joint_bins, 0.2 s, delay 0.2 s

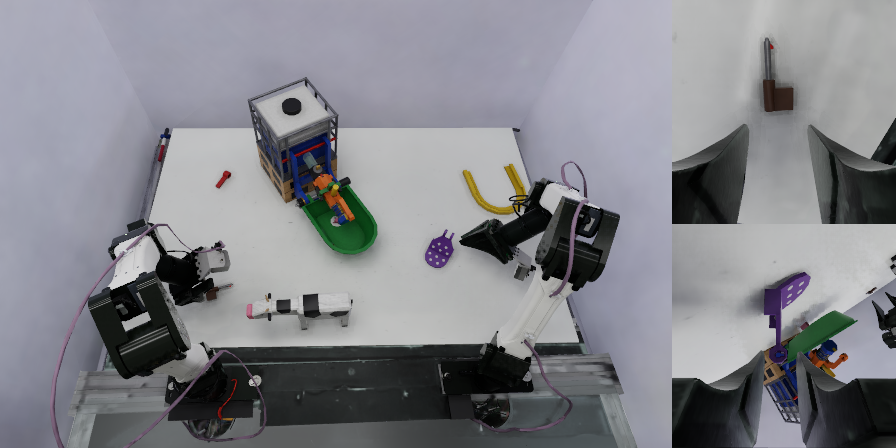R joints -23 121 80 -76 -35 101, 325 -312 68, -10 67 -74, -71 47 52, 25. L joints 25 85 49 -60 29 100, 215 356 54, 14 -47 -87, -95 -30 1, 49. Camera -169 60 981, 52 -3 -86, -3 -100 2

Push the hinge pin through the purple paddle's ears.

131 131 124 134 126 130 69 128 128 128 128 128 128 137
